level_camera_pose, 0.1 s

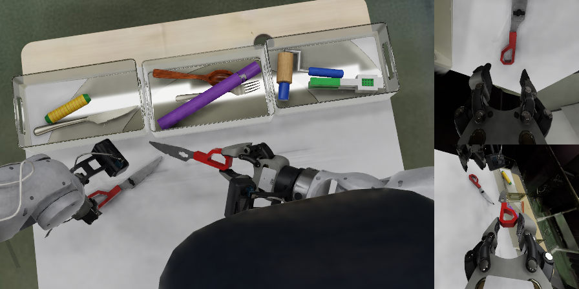R 16 928 120, -83 42 36, 14 -46 87, 37. L -262 1052 51, 1 100 -1, 66 -1 -75, 57. Camera 1117, 0 99 16, 100 0 0
R504732280417542536514454587037 L434763263501600499566499425057

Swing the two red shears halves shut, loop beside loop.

R504732280417542536515454587000 L435768263501600499566499425058
